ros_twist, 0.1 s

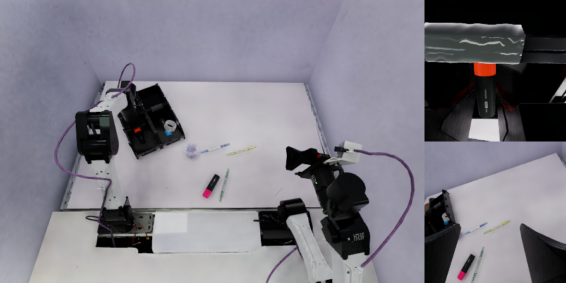R 136 -286 336, 100 4 -9, 1 -93 -38, 82. L 394 306 44, 13 6 -99, 47 -88 0, 26. Camera -183 2 942, 51 -3 -86, -2 -100 2

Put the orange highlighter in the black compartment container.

right_twist: {linear: {x: 0.000, y: 0.000, z: 0.000}, angular: {x: 0.00, y: 0.00, z: 0.00}}
right_gripper: {position: 0.082}
left_twist: {linear: {x: -0.001, y: -0.001, z: 0.004}, angular: {x: 0.01, y: -0.03, z: 0.06}}
left_gripper: {position: 0.039}
